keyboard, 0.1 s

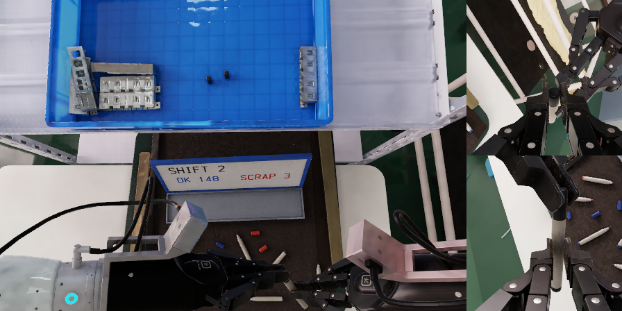R 80 489 -103, -75 65 -15, 34 56 75, 9. L 47 468 -75, 93 37 3, 34 -81 -47, 10. Camera 871, -4 97 22, 100 5 0

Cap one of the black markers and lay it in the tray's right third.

R> d1 f1 s1 x9 L> r1 w1 x10
